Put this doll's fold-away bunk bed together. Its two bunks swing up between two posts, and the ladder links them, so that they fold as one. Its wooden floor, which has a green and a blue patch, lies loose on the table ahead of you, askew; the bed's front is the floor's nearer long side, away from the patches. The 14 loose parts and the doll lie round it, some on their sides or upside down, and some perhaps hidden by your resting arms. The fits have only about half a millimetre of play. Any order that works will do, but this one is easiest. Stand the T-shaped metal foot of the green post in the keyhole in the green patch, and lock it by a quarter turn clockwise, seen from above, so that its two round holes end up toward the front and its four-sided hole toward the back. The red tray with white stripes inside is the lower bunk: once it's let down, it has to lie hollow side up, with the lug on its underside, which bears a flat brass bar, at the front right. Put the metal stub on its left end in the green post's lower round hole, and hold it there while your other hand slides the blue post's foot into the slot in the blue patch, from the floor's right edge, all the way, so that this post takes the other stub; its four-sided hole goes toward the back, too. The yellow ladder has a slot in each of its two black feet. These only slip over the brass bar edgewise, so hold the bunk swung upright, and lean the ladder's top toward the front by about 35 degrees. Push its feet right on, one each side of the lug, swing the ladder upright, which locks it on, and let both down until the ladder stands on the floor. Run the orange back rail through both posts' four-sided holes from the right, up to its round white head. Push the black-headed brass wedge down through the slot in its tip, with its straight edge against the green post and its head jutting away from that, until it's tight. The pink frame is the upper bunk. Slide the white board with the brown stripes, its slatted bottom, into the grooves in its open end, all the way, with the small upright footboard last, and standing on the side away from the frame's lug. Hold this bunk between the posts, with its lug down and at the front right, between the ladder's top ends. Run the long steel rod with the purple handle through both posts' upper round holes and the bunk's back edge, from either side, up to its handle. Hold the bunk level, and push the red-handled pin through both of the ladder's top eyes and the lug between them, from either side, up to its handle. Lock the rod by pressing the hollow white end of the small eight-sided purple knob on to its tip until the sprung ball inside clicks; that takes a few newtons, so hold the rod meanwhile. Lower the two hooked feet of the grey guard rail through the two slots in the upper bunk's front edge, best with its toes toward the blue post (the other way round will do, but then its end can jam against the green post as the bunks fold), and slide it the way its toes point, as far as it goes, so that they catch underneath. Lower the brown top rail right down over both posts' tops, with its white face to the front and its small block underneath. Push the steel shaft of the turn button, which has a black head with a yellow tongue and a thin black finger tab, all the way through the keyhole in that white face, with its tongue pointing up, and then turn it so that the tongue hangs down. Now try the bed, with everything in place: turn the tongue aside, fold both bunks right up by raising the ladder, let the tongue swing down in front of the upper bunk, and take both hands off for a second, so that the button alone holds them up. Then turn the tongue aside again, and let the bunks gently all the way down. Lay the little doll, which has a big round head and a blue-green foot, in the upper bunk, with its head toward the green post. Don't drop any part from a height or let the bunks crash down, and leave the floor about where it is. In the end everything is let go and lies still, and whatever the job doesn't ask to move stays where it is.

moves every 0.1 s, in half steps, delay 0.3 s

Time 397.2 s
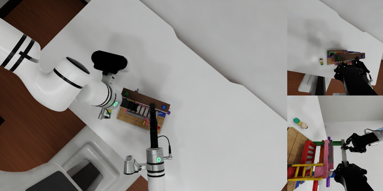C583 R507662264494500600500400500016e501622149 L490663262531595492590468469013e429549288

R496500501 L498500501486496467490
R496500501 L496500501486496467490
R496500501 L496500501486496467490
R496500501 L496500501486496467490
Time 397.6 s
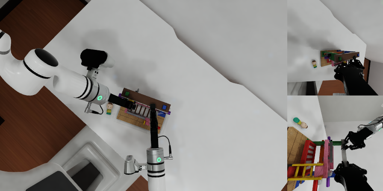C583 R507662264495500600500400500016e501622149 L490663261553583484578445472014e411559294

L498500499484496467490
L500498500484496467490
L500498500484496467490
L500498500485496471490
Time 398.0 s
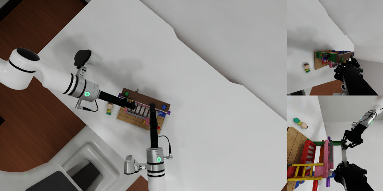C583 R507662264494500600500400500016e501622149 L490663261572566478562425477014e391574293

L502498501486496474490
L502498501489498478490
L502498501488498482490
L504498501491498487490e496534478
